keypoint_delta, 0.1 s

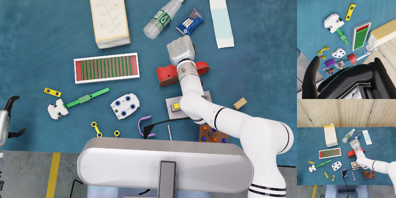R 114 987 320, -9 98 -16, -30 13 95, 85, tips -30 84 132, -40 152 140, -43 79 92, -54 79 74, -68 84 61. L -414 933 127, 63 67 40, -6 -46 88, 99, tips 39 64 136, 50 158 137, 49 78 87, 63 78 74, 72 83 55. Camera 1117, 0 98 19, 100 0 0

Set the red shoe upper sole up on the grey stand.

R500503499499500503502499495
